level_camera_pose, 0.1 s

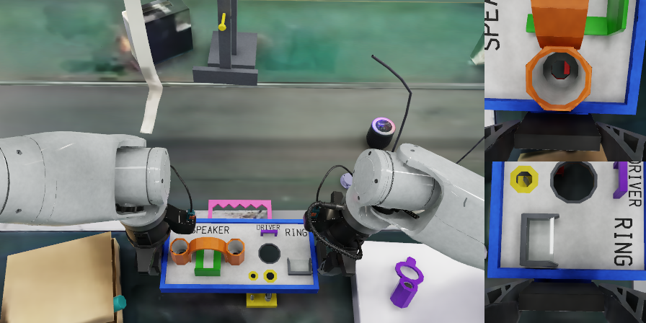R 159 743 326, -26 97 0, 1 0 100, 56. L -146 742 326, 0 100 0, 0 0 -100, 56. Camera 855, 1 81 58, 100 -1 0
R540686331474597500501500600056 L463686331500600500500500400056

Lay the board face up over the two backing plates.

R540690328474597501500499600015 L464690327500600500500500400014
